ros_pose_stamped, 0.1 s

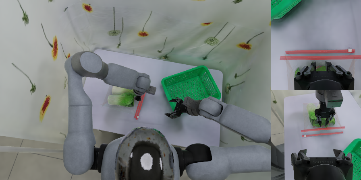R 284 -158 209, 20 52 -83, 94 -35 0, 80. L 376 4 72, 1 0 -100, -97 26 -1, 27. Camera 19 24 1280, 32 1 -95, 4 -100 1
right_pose: {position: {x: 0.2843, y: -0.1582, z: 0.2094}, orientation: {x: -0.786, y: -0.547, z: -0.239, w: 0.164}}
right_gripper: {position: 0.0803}
left_pose: {position: {x: 0.3757, y: 0.0045, z: 0.0721}, orientation: {x: -0.610, y: 0.793, z: -0.003, w: 0.002}}
left_gripper: {position: 0.0268}

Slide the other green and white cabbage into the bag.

right_pose: {position: {x: 0.2844, y: -0.1585, z: 0.2094}, orientation: {x: -0.786, y: -0.547, z: -0.239, w: 0.164}}
right_gripper: {position: 0.0808}
left_pose: {position: {x: 0.3749, y: 0.0049, z: 0.0741}, orientation: {x: -0.610, y: 0.793, z: -0.004, w: 0.000}}
left_gripper: {position: 0.0278}
